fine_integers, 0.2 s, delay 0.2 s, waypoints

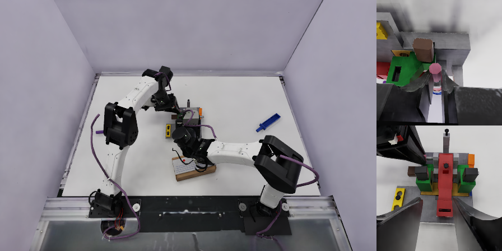R 326 10 123, 95 5 -31, 4 -100 -3, 43. L 439 61 75, 1 -22 -98, 100 3 0, 13. Camera -109 13 853, 51 -1 -86, -1 -100 1
32649,1004,12304,-25105,-220,-18114,4254,43910,6098,7496,20712,21303,-2266,1340

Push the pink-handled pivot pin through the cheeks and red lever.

30953,-150,11891,-25607,-188,-18315,4304,43996,5554,7443,20541,20942,-2662,0
